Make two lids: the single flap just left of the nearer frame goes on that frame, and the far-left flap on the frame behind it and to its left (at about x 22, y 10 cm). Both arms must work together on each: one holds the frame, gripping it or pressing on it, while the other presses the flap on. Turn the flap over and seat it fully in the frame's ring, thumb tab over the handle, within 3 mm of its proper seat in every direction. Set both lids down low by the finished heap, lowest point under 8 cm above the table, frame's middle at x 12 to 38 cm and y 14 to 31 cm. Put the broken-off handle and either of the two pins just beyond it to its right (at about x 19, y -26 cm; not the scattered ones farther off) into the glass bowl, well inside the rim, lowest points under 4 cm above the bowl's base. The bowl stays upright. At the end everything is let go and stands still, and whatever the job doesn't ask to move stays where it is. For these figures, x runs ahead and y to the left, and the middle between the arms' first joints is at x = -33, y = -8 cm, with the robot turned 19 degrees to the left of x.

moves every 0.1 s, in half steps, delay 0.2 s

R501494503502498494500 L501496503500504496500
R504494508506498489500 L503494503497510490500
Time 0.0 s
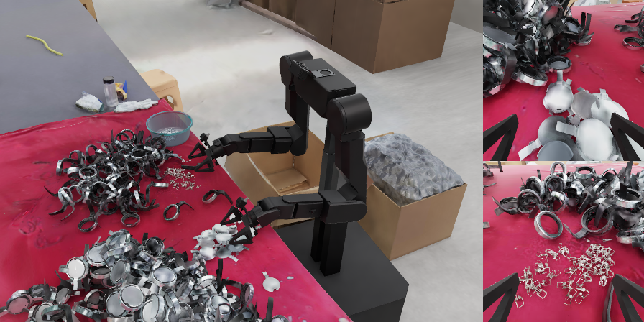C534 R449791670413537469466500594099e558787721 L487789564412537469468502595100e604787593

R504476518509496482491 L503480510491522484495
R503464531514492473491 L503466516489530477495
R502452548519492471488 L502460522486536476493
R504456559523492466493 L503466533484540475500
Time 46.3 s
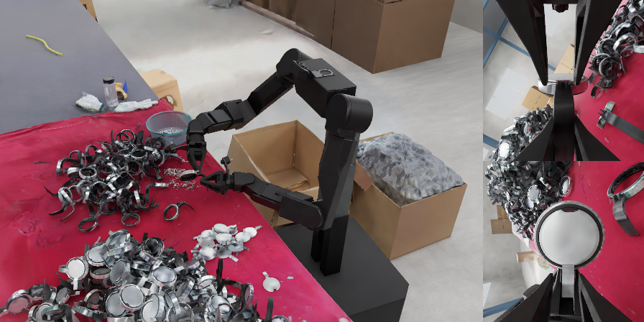C534 R460768627513548413478587545026e494757733 L462774618402485484479586546016e563777572

R475490580519502513500 L476508451533494491490
R471502602531502520500 L468506437542492490490
R469514612540500525500 L463502431546492491490
R473518620545498527500 L460496428546490491490
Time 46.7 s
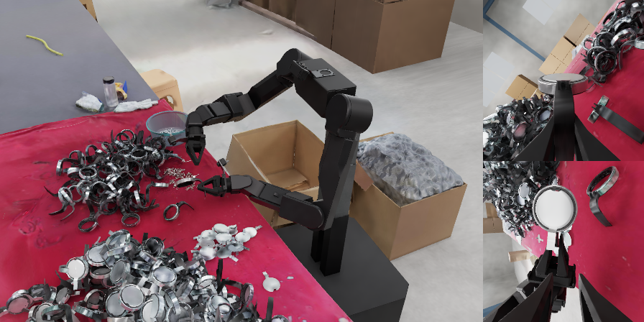C534 R457768640511557419475581553026e494751743 L459778612402496481485577563016e563776571

R472522624549498529500e508440565 L460496428548490490490
R473524624549498529495e512442560 L460496428548492492490
R475524621545500527495 L460498428548492492490
R477538620548498526495 L459498425547490489490
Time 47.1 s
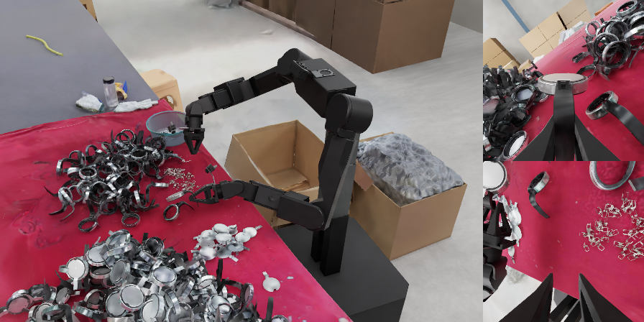C534 R452774666498581442462553576026e496739757 L452781599404515478488550586016e563776570

R473542614545498523500 L461502422547490488490
R473558592538498518500 L458512423542490490490
R465570583532502516500 L461528422536490490490e483494500
R466576564524504509500 L461552432527492491490
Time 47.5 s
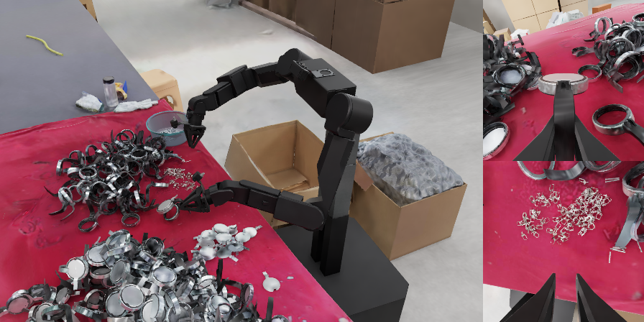C534 R447781688483594469454520586021e499730766 L445781588406530483488516598016e561774568

R470580553519504505500 L460564441517492494490
R474558535513504505500 L467574456507496492490
R484542520508504501500 L473574462502496494490
R490524505 L485562477502496494490
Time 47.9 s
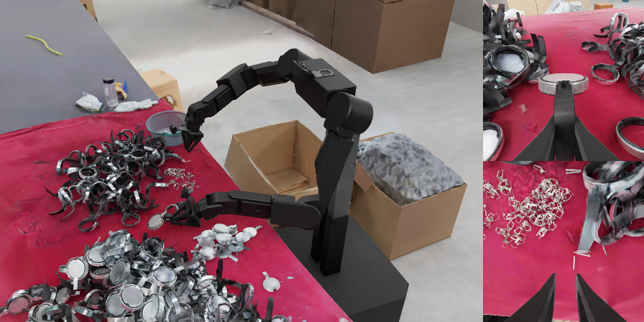C534 R442793698475595483453504588021e499729766 L437789577407535487486500599016e557772568

R492514505 L492550486502496494490
R492508504 L496528494
R494506504 L496516494
R494506504 L495506496
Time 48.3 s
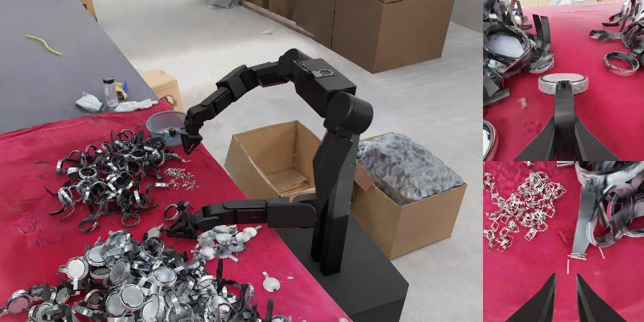C534 R441797699475596484453502588021e499731765 L435799573408537486485500599016e555771568

R494506504 L494502498
R494506504 L494502498
R494506504 L494500498
R495506502 L496500499
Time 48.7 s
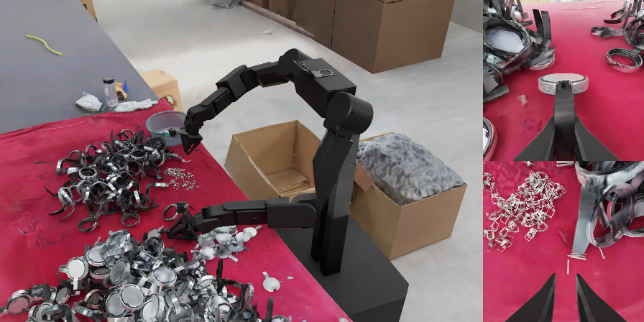C534 R441797699475596485453502588021e499731765 L435801573408537486485500599016e555771569

R497504501
hold
hold
hold
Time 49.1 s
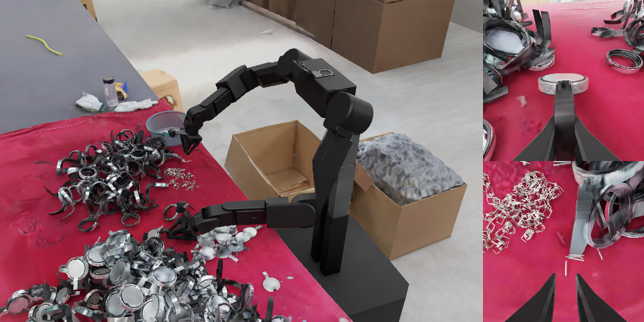C534 R440797700475596485454501589021e499731765 L435800573408537486485500599016e554771569

hold
hold
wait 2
R500506500 L500500500500500500526
R501514498 L500500500500500500526
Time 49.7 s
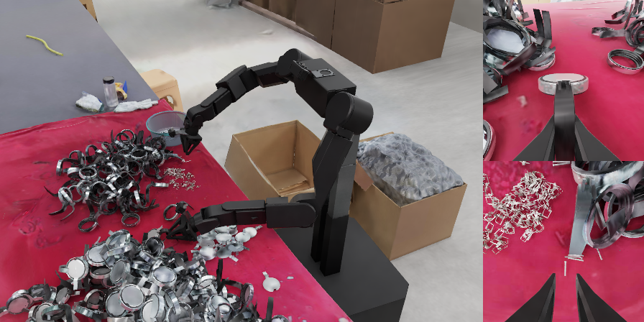C534 R440797700475596486454501589021e499731765 L434801573408538485484500599016e554771569

R503528499 L506498502500500500522
R506540500 L512498502
R506540502 L526490503501500498500
R505536504 L540480500
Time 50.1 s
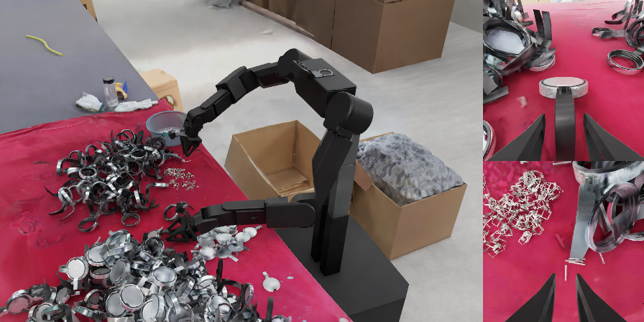C534 R440801699474595485453501589021e498732764 L434800573408538485484500599041e554771569

R501524503 L560462494502500494500
R501520503 L574448474502496490500
R502512501 L577418460502494490500
R502508501 L576406462505496487500
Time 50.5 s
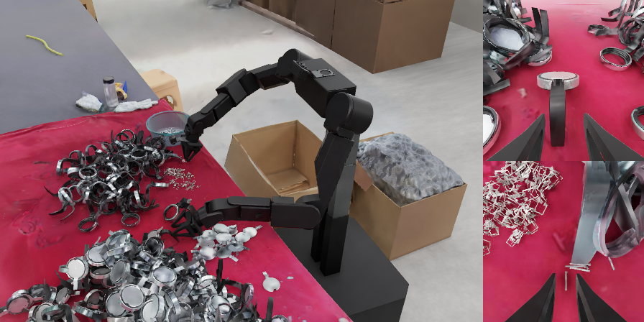C534 R440806700474596486454501589021e499735763 L441796574411543486483497599041e559773567

R502504501 L584412452506498485494
L593430438506496483494
L608462427505494481493
L617482426506494479500
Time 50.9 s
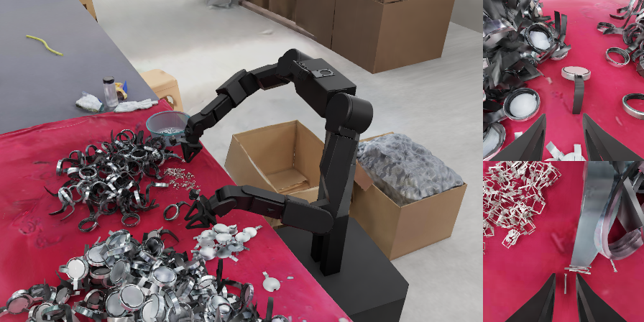C534 R440808700474596486454501589021e499735763 L455781566418556487479494598037e569770558

L624496422506494477500e602478454
L626496418504494478500e605472458
L625498420506492479495
L626498418505494476495
